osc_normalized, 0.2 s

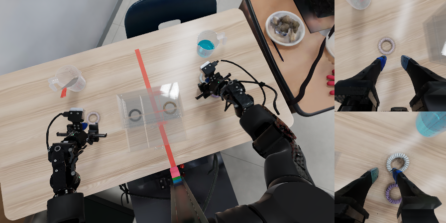R 382 -227 20, 53 18 -83, 33 -94 2, 31. L 330 247 64, 50 -17 -85, -32 -95 0, 34. Camera 152 -1 768, 20 -6 -98, -29 -96 0

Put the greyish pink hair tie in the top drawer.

[0.000, 0.000, 0.000, 0.000, 0.000, 0.000, 0.37, 0.013, 0.021, -0.026, 0.009, -0.008, -0.010, 0.28]
